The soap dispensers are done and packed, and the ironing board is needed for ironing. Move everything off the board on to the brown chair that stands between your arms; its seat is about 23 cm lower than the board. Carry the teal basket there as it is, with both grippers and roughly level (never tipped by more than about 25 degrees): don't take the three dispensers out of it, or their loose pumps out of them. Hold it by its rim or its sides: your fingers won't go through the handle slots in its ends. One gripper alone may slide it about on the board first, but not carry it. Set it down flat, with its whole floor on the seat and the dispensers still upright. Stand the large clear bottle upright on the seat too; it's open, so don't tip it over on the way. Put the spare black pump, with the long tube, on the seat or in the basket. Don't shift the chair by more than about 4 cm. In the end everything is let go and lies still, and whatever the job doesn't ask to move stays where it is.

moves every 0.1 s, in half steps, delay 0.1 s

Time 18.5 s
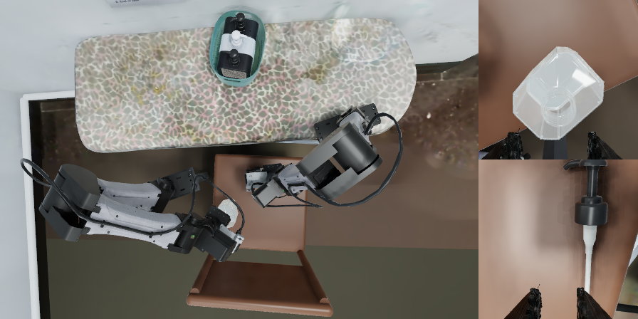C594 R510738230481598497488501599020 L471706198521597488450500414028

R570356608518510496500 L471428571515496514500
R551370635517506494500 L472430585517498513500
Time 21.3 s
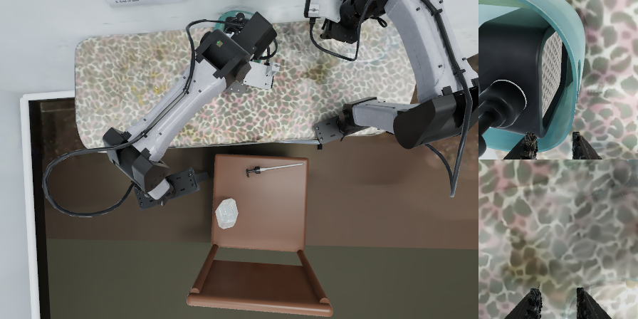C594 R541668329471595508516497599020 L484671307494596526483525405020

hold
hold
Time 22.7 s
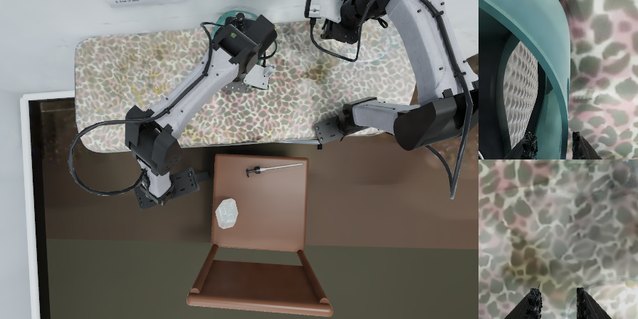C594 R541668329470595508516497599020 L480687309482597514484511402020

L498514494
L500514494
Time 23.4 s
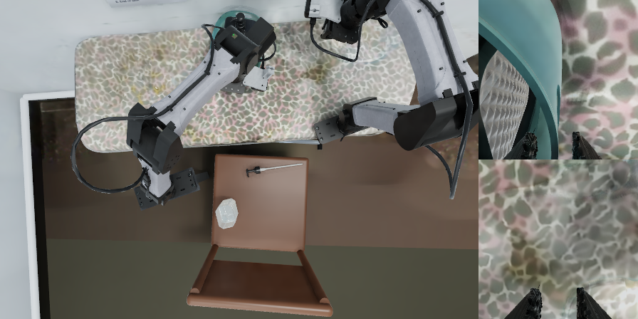C594 R541668329470595508516497599020 L479689308480597512484509402020

L504502499
hold
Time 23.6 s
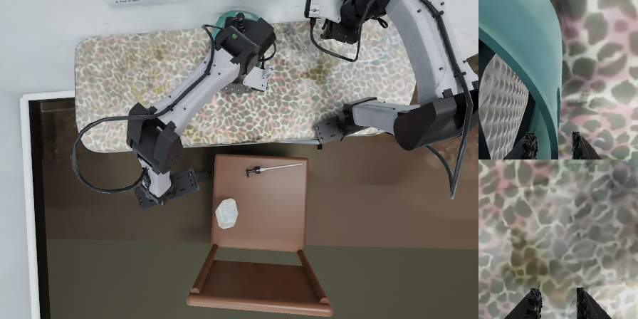C594 R541668329470595508516497599020 L479689308481597512484509402020

hold
hold
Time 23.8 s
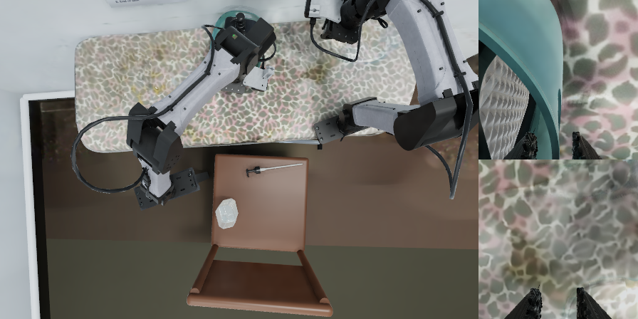C594 R541668329470595508516497599020 L479689308481597512484509402020

hold
L500500500500500500480
L500500500500500500480
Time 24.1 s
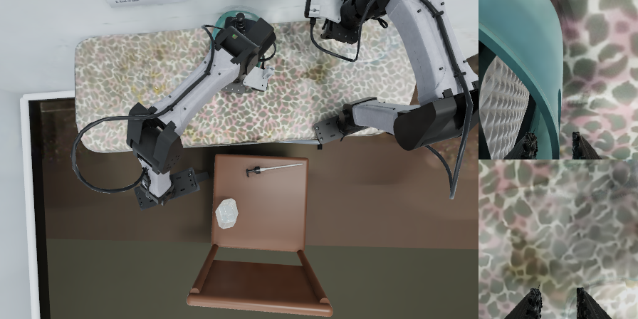C594 R541668329470595508516497599020 L479689308481597512484509402013

L500500500500500500494
hold
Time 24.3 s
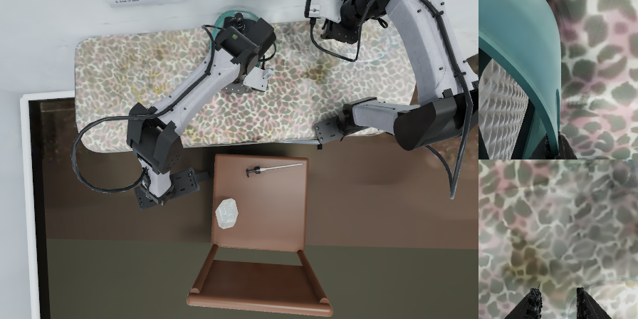C594 R541668329470595508516497599020 L479690308481597512484509402003

hold
hold
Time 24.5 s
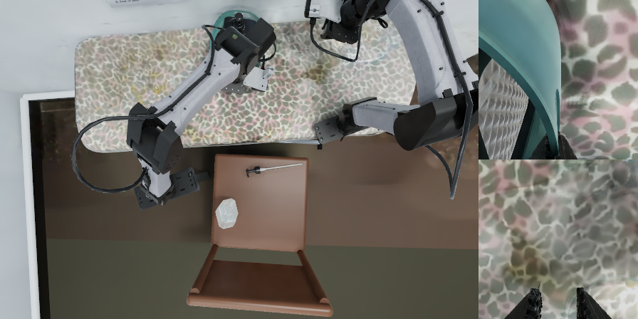C594 R541668329470595508516497599020 L479690308481597512484509402003

L503502489
L503504478501496497498
L506504456
L508504434499494498498
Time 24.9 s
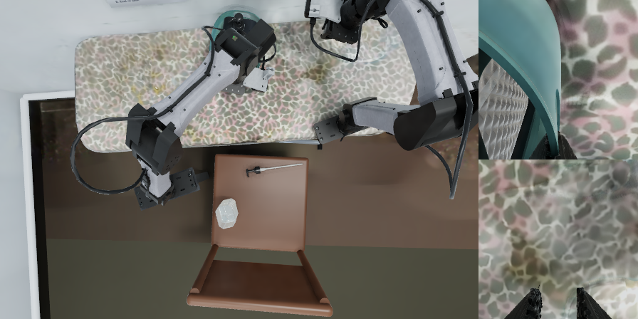C594 R541668329470595508516497599020 L479690308481597514484511402003

L508504415496494499498
L508502398491494499498
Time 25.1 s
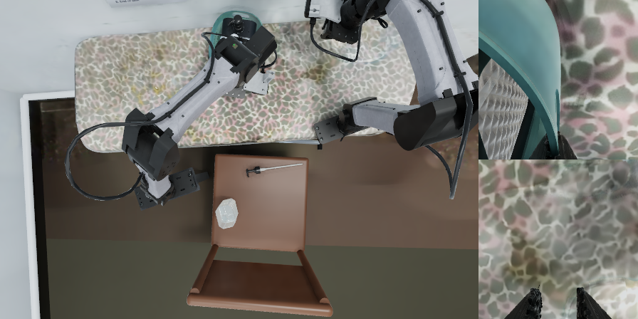C594 R541668329470595508516497599020 L480690306481597517485515402002

R478500505501506504500 L509502387487496500498
R458498512503512508500 L506502386485494499498
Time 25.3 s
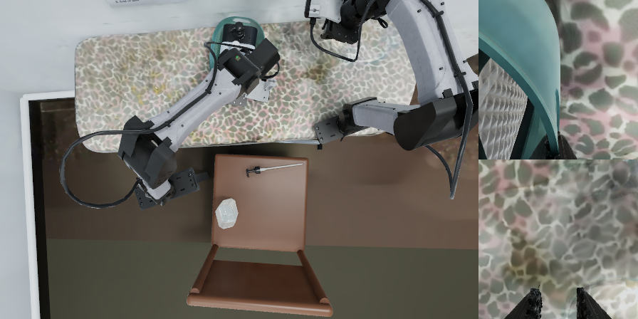C594 R541668329470595508516497599020 L480690300480596519486517402002

R414496514504512513500 L505502389485494499498
R382496518506512517500 L502502392482494497498
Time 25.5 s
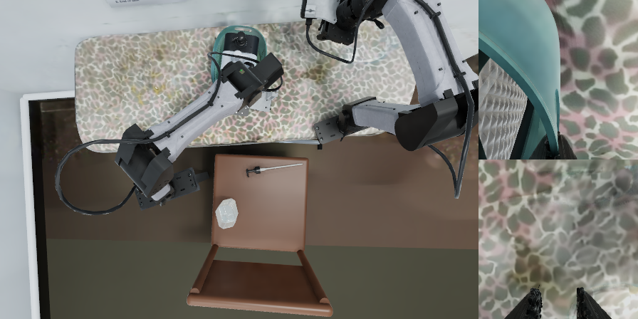C594 R537668328469595508517497598020 L481690294480596520485517403002

R353496520505510522500 L501500401482496497498
R339496524505512522500 L500500411482500497498
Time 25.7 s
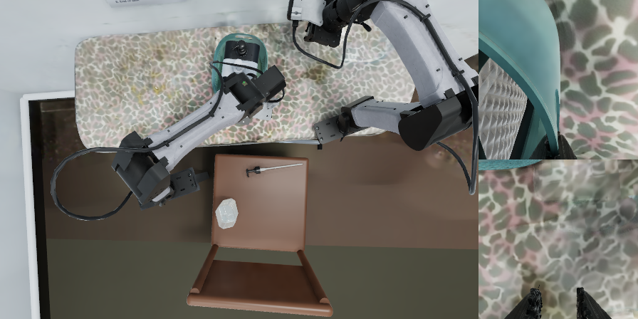C594 R528668327466594508516498599020 L482690289480596520486517403002

R336490527508510523500 L498500431480500498498
R332482529511508526500 L494500445481498500498
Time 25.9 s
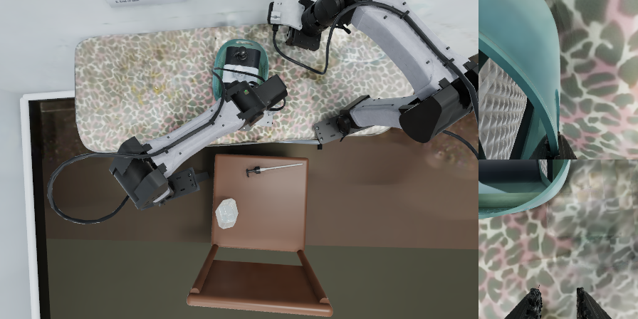C594 R516670326464593506515500599020 L483690285480596520485517403002

R359482526511506522500 L494500456483498499498
R382486520510502518500 L494500456483498499498
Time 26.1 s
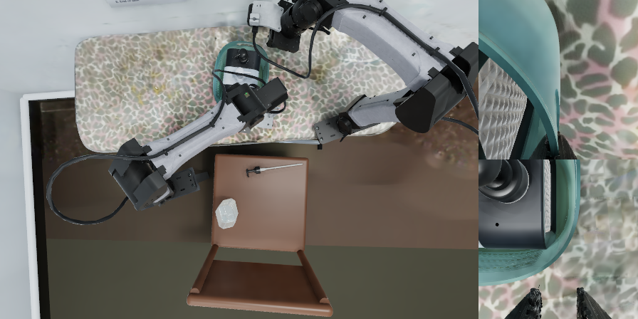C594 R504670325460592506514500599020 L483690284480596520485517403002

R425486523508504512500 L494500456483498499498
R453484524508504510500 L494500458483498499498
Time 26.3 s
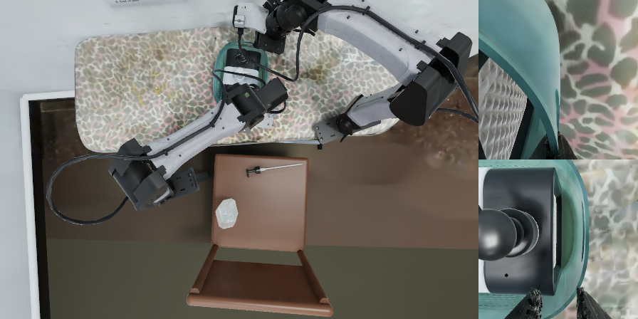C594 R496670325458591506514500599020 L483690284480596520486517403002

R473484526507506508500 L494500458483500499498
R478486522509504508500 L492500458483500499498
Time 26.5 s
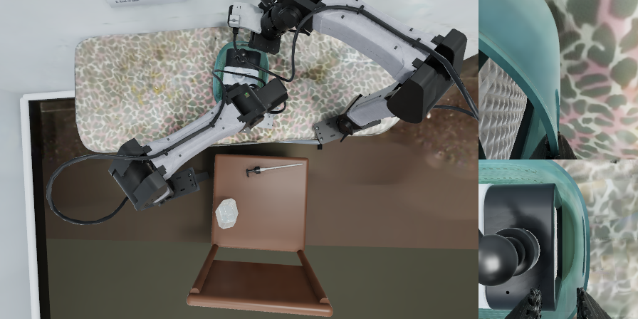C594 R495670325457590507515500599020 L483690284480596520486517403002

R480488522509502508500 L492500458483500499498
R480488522508500506500 L493500460483500499498
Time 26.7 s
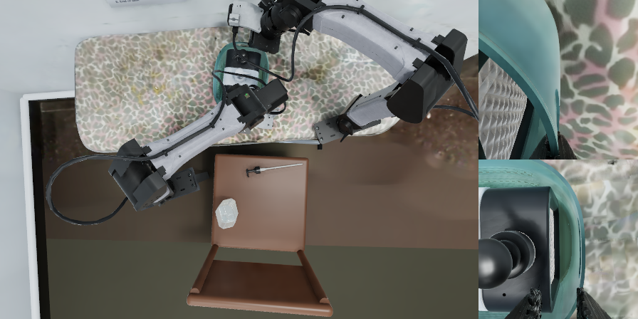C594 R494670326457590507516499599020 L483690283480596520486517402002

R482490516506500506500 L493500466483500499498
R487492513504500505500 L492500471485500501498
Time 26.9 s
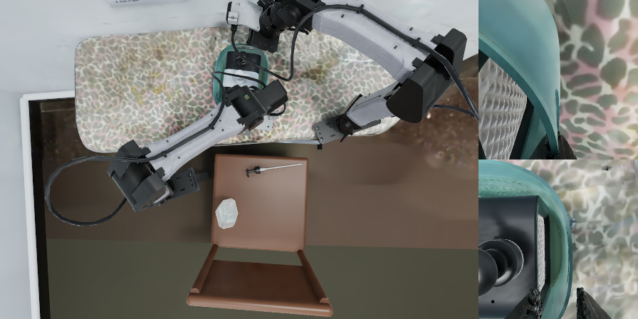C594 R493669327456589509516498599020 L483690282481596518486516402002

R496498506 L493500473485500501498
R499500503 L494500477488500502498
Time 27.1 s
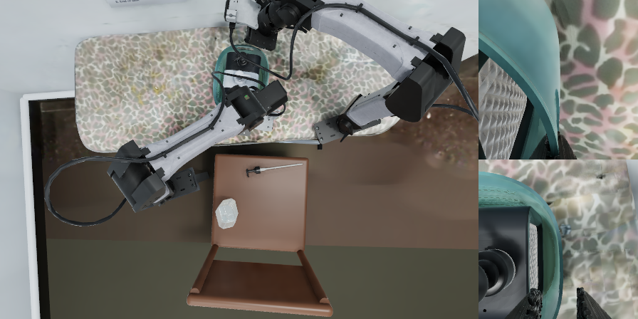C594 R492668328455589510516497599020 L483690282481597517486515402002

L493500479490500501498
L494500481490500501498
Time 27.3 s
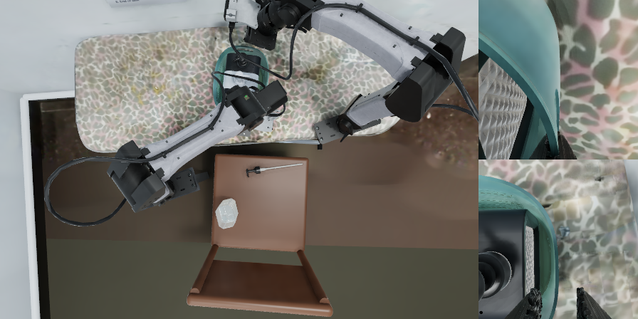C594 R492668328454588510516497599020 L483690281481597517486514402002

L494500481490500501498
R497522499496498493500 L494500481490500501498
R496540499489496487500 L494500481490500501498
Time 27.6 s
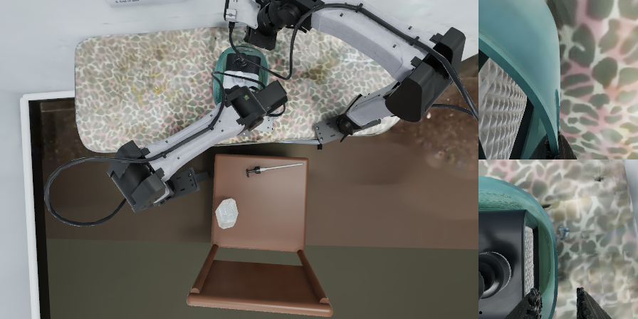C594 R492668328454588510516497599020 L483690281481597517486514402002

R492564501485494480500 L494500483490500501498
R491574499482492477500 L494500483490500501498
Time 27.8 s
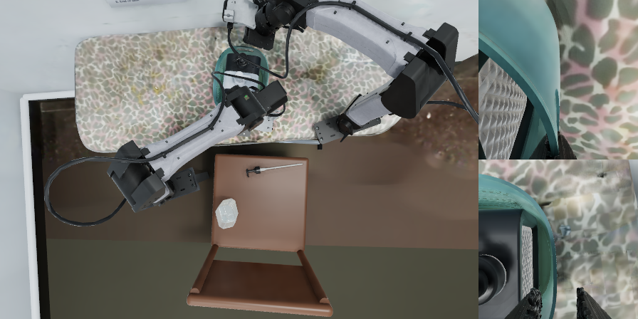C594 R491672329457590508516499599020 L483690281481597516486514402002

R494572494482492479500 L494500483490500501498
R498566488485492480500 L494500483490500501498
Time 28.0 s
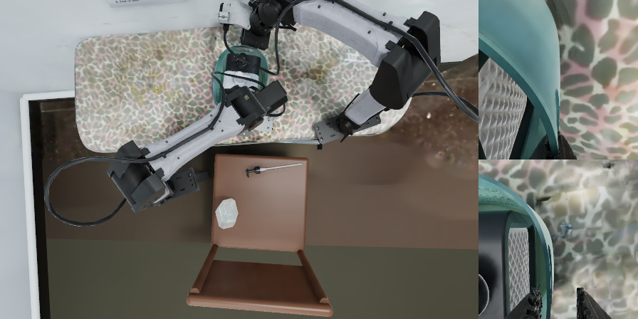C594 R489678331462592504515502599020 L483690281481597516486514402002

R501558483485492482500 L494500483490500501498
R501552483486492484500 L494500483490500501498
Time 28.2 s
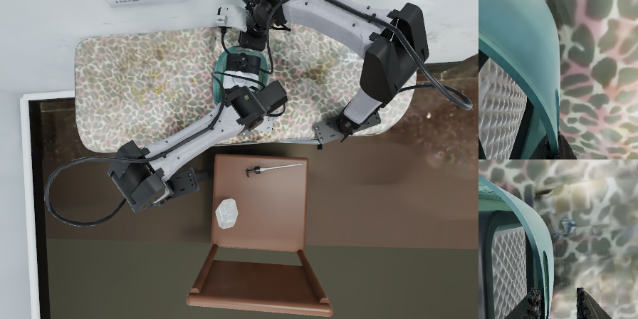C594 R488684331466594500515505599020 L483690281481597516486514402002

R504534486489494487500 L494500483490500501498
R508518485492494490500 L494500483490500501498
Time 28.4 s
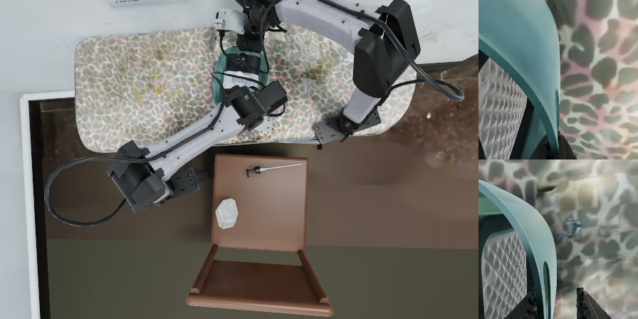C594 R488688330469595497514507599020 L483690281481597516486514402002

R510504486496494493500 L494500483490500501498
R510502486496494495500 L494500483490500501498
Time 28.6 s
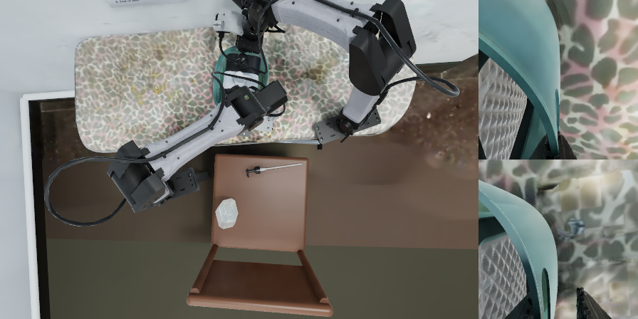C594 R487689330470595496514508599020 L483690281481597516486514402002

R510502486496496495500 L494500483490500501498
R510502486496496495500 L494500483490500501498
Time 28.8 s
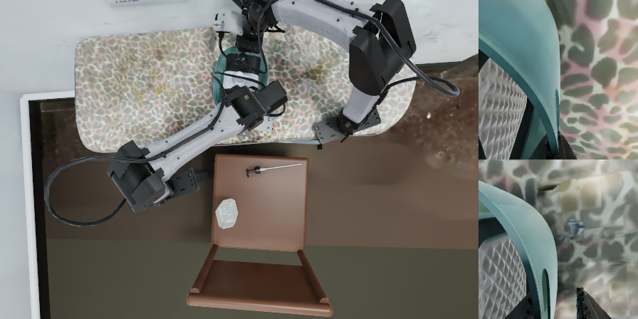C594 R487689330470595496513508599020 L483690281481597516486514402002

R510502486496496495500 L494500483490500501498
R509502489496496495500 L494500483490500501498
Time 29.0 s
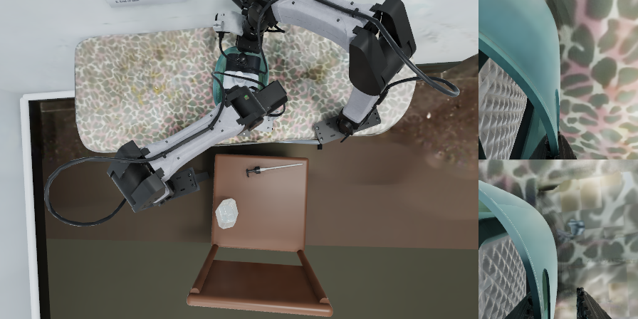C594 R487689330470595496513508599020 L483690281481597516486514402002

R508502491 L494500483490500501498
R506500494 L494500483492500501498
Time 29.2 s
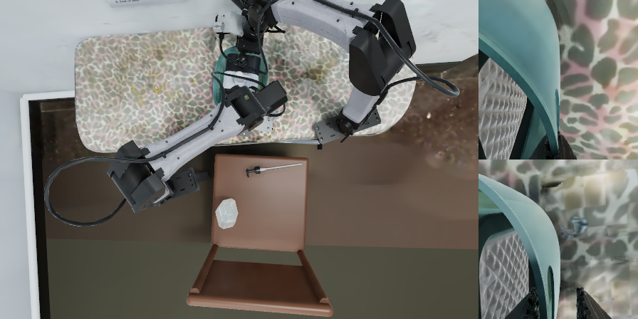C594 R488689330471596495512508599020 L483690281481597516486514402002

R505502496 L494500483490500501498
R503502497 L494500483490500501498
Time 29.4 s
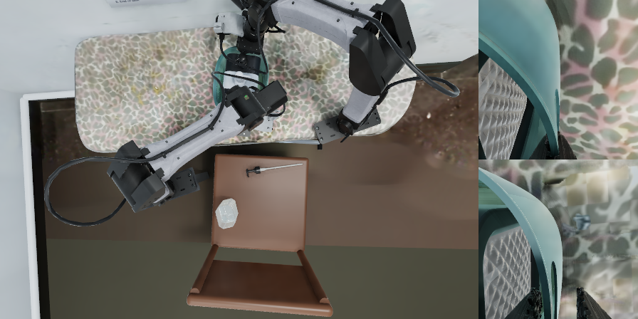C594 R488689329472596495512509599020 L483690281481597516486514402002

L494500483490500501498
L494500483490500501498
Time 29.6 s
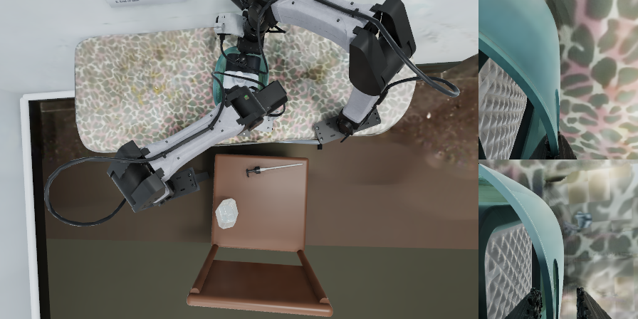C594 R488689329472596495511509599020 L483690281481597516486514402002

L494500483490500501498
R500502500500502500480 L494500483492500501498
R500500500500502500480 L494500483492500501498
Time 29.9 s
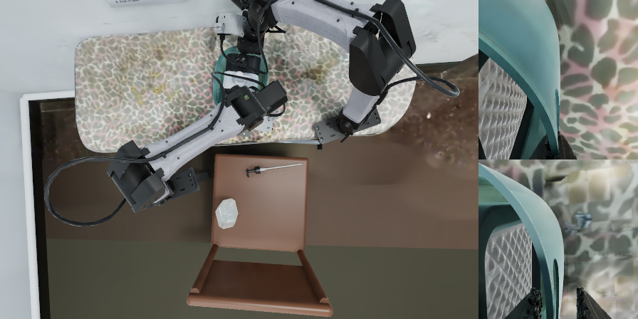C594 R488689329472596494511510599013 L483690281481597516486514402002

R498500501500502500494 L494500483490500501498
R501500504 L493500485492500503498
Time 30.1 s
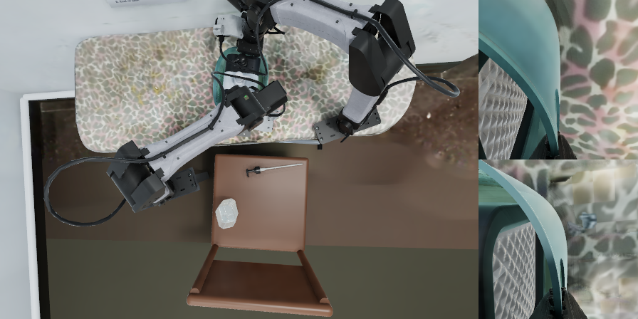C594 R488689328473596494511509599004 L483690281482597516487513402002

L493500485492502503498
L493500485492502503498
R506484498497502499497 L489480487489500506498
R511466494494502496497 L484462489488498508498
R509442472497502497497 L494436464489490506498
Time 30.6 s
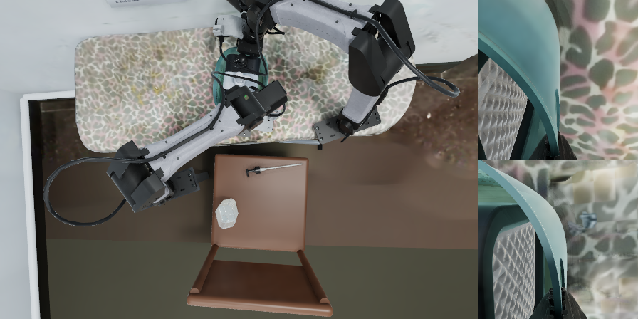C594 R488689328473596494511509599004 L483689280482597515487512402002

R505420452500500500497 L497420442494484506498
R507434413503498503497 L511440399498480507498
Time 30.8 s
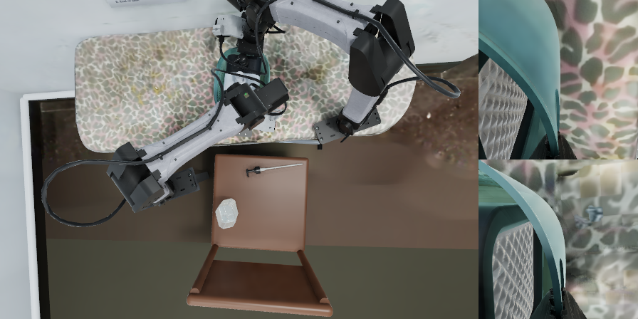C594 R489687326475597492510511599003 L484685278483598511489509401002

R515442387504502507497 L522456370504478505498
R525458365504506505498 L526470350503480503498
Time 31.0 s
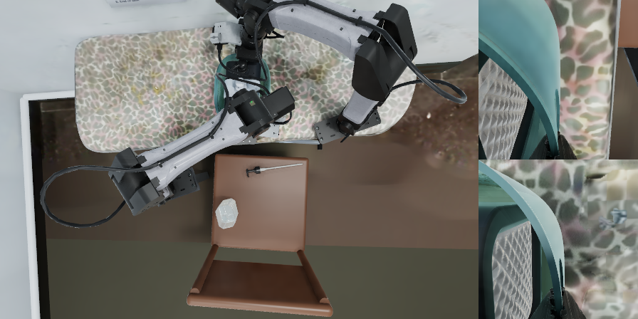C594 R488684319476597491505510599003 L487682271482598510494509401002

R526472363502508506498 L527482346503480501498
R520482365502508506498 L523488349501480504498
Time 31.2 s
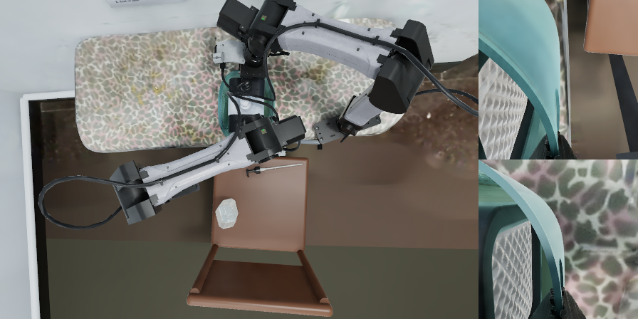C594 R491682306477597491501509600003 L491680258482598510498510401002

R519486367502508506498 L523490353502480506498
R513486369503508508498 L522492358502480506498
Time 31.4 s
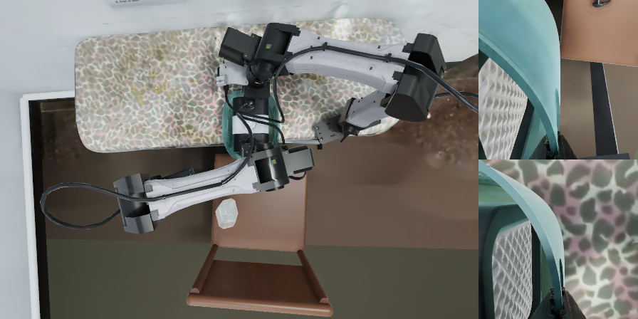C594 R493682293478597490498509600003 L494680245483598509501510400002

R512486372503508509498 L527494360502478506498
R512496372501506510498 L538506361503478503498
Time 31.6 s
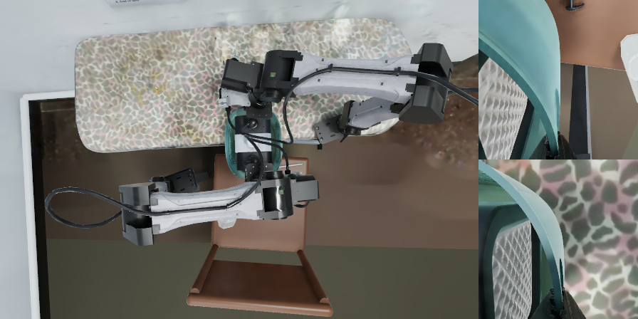C594 R494682281479597490496509599003 L496680233483598509503510401002

R511504374502504512498 L544516361503478501498
R507522375498502513498 L550534365500478500498
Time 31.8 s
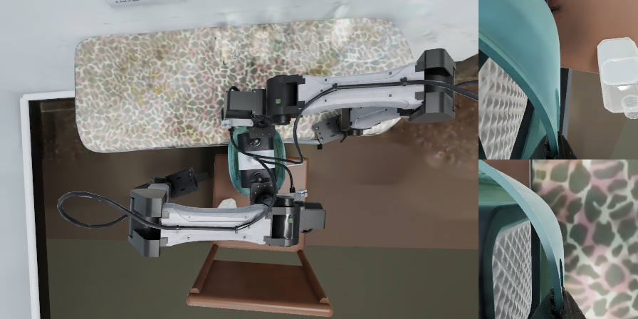C594 R496682269479597490492509599003 L500681221483598509507510401002

R502534375497500516498 L555548368499478498498
R501554382497498516498 L563570378499478496498
